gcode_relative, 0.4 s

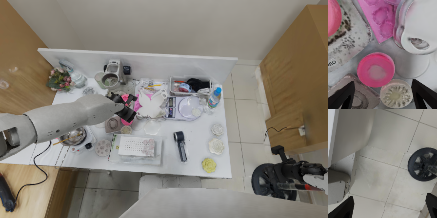R 204 -452 135, 15 4 -99, 29 -96 0, 89. L 487 265 76, 9 -6 -99, -54 -84 0, 70. Base. Head 0 66. Camera 160 60 936, 40 0 -92, 1 -100 1

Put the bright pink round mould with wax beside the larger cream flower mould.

T1 G91 G1 X0.0 Y0.0 Z0.0 A0.0 B0.0 C0.0 S89.7
T2 G91 G1 X3.7 Y14.9 Z-10.9 A0.5 B0.4 C0.8 S71.5
